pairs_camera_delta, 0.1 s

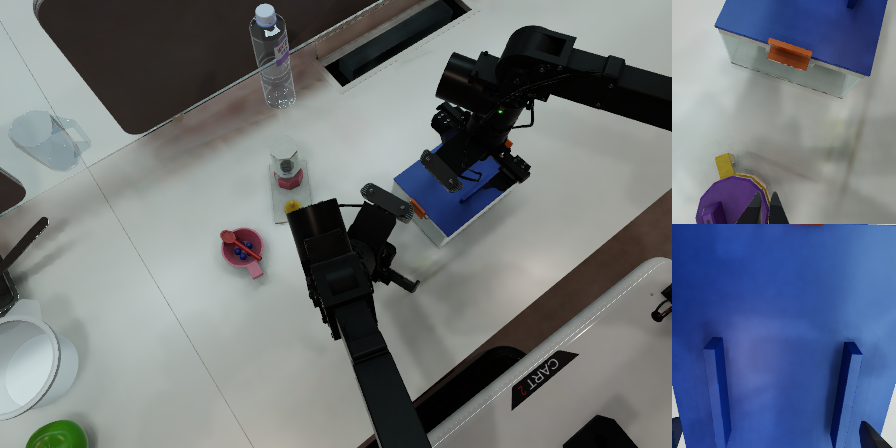R 220 -96 746, -1 39 92, -63 -72 30, 88. L 63 31 680, 39 -18 90, 83 50 -26, 5. Camera 772, 0 -37 -93

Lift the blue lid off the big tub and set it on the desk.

R: position x=-1 y=-3 z=+5 rotation rx=+1.3 ry=+0.5 rz=-0.2 grip=+1 | L: position x=+0 y=+0 z=+0 rotation rx=-0.1 ry=+0.1 rz=+0.1 grip=-1
